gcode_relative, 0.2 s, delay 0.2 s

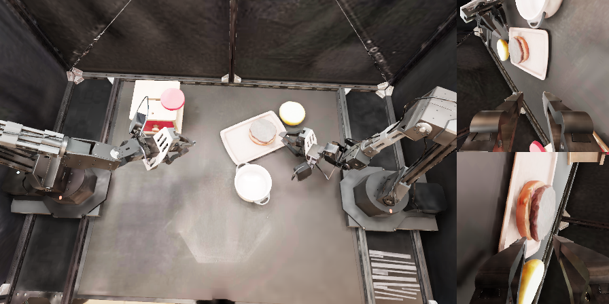R 183 -187 52, 47 77 -43, 22 37 90, 28. L 96 110 157, 47 -64 -61, -29 54 -79, 25. Camera -199 -5 871, 37 0 -93, 4 -100 2

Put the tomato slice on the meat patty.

T1 G91 G1 X-0.4 Y-0.3 Z0.1 A0.0 B0.0 C0.0 S28.2
T2 G91 G1 X0.0 Y0.0 Z0.0 A0.0 B0.0 C0.0 S24.1
